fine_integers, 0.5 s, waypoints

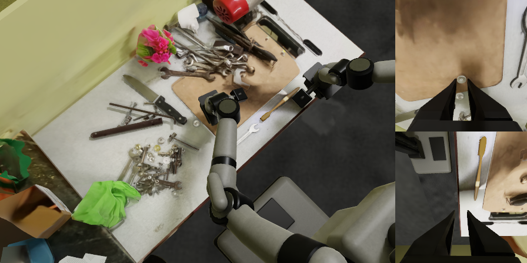R 332 -279 123, 0 0 -100, 100 -2 0, 24. L 508 -16 19, 0 0 -100, -96 28 0, 23. Camera 240 294 1238, 21 -19 -96, -67 -74 0
33233,-27948,12251,22381,21991,2,2421,50832,-1648,1926,-18820,25100,-31,2290

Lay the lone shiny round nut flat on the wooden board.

33224,-27949,12244,22381,21993,-3,2490,50874,-1417,3722,-18906,25062,-41,3242
